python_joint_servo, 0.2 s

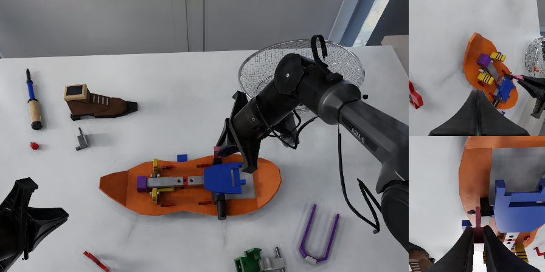R joints 19 128 -101 32 62 93, 426 -57 86, -1 47 -88, -100 -1 1, 10. L joints 7 71 -27 -70 40 10, 273 211 154, 56 -49 -67, 50 -44 74, 0. Camera 83 -6 643, 56 -2 -83, -3 -100 0
right.servo_j([0.329, 2.236, -1.756, 0.559, 1.088, 1.622])
right.gripper.move(0.010)
left.servo_j([0.126, 1.235, -0.470, -1.217, 0.697, 0.177])
left.gripper.move(0.000)

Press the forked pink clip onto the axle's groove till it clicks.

right.servo_j([0.330, 2.218, -1.727, 0.583, 1.071, 1.604])
right.gripper.move(0.000)
